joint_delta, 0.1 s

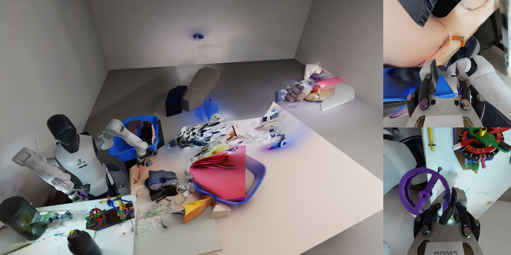R joints -116 84 119 -103 50 -30 51, 368 -89 283, 2 10 -99, 95 -30 -1, 10. L joints -57 -70 138 -119 -73 -36 -28, 206 452 181, 0 -22 -97, 39 -90 21, 41. Camera 1532 217 1658, -66 42 -62, 53 85 0

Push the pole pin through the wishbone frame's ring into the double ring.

R500500500500500500500490 L543533495546340564357501
